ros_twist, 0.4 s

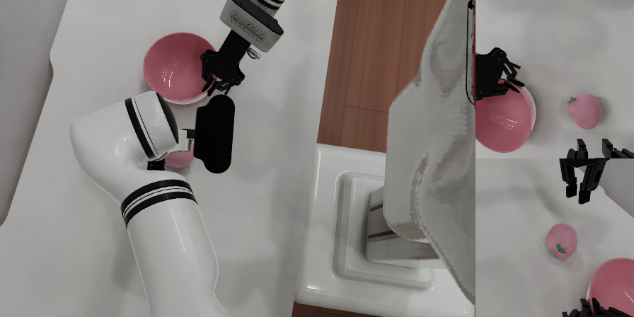R 351 -151 59, 42 54 -73, 89 -41 21, 5. L 404 -6 129, 16 -23 -96, -7 97 -24, 25. Camera 244 168 792, 4 -25 -97, -99 -16 0

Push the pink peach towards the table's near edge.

right_twist: {linear: {x: -0.001, y: 0.000, z: 0.000}, angular: {x: 0.00, y: 0.00, z: 0.00}}
right_gripper: {position: 0.000}
left_twist: {linear: {x: 0.080, y: -0.018, z: -0.073}, angular: {x: -0.03, y: -0.39, z: -0.01}}
left_gripper: {position: 0.024}
